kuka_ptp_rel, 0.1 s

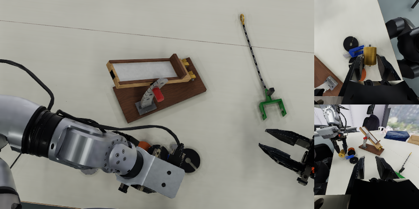R joints -22 -87 64 14 87 -48 66, 229 -194 112, 39 91 -17, 92 -39 0, 24. L joints -78 46 -81 -41 -55 55 -12, 152 -15 39, -5 -46 -89, -95 30 -11, 30. Camera 59 -22 681, 35 4 -94, 12 -99 0

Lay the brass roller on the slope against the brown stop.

R: GRIP(25.3)
L: PTP_REL {A1 0.36, A2 -0.21, A3 -0.21, A4 0.33, A5 0.37, A6 0.03, A7 -0.12}
L: GRIP(19.8)
